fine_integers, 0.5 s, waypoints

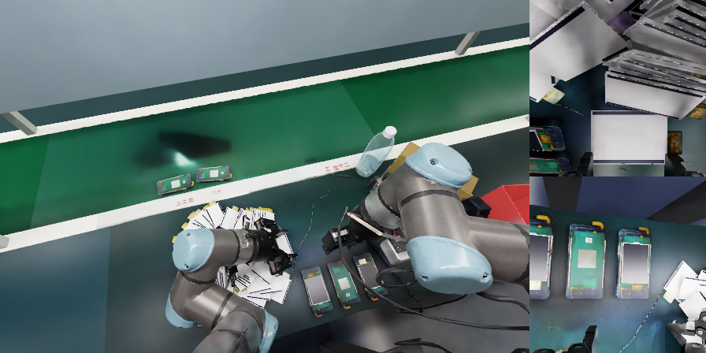R 323 -184 147, -6 28 -96, -3 96 28, 60. L 378 -87 59, 4 -70 -71, 100 6 0, 63. Camera 224 23 735, 48 -13 -87, -26 -97 0
32269,-18354,14699,535,-30560,-4347,6029,37805,-8688,5892,17017,18110,-7038,6298

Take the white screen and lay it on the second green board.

35371,-14115,20742,1772,-28001,-10980,5999,38514,-8042,16109,14531,16656,-8125,5239
